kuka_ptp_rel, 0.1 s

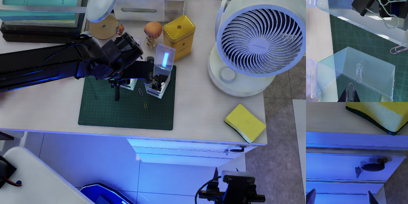R joints -2 115 23 60 -28 -15, 367 -227 -13, 74 45 -50, 51 -86 -2, 53. L joints -23 116 87 -41 -17 42, 435 174 63, 39 13 -91, -79 -46 -40, 6. Camera 219 -117 735, 26 23 -94, 57 -82 -5

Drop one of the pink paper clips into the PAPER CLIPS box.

R: GRIP(53.1)
L: GRIP(0.0)
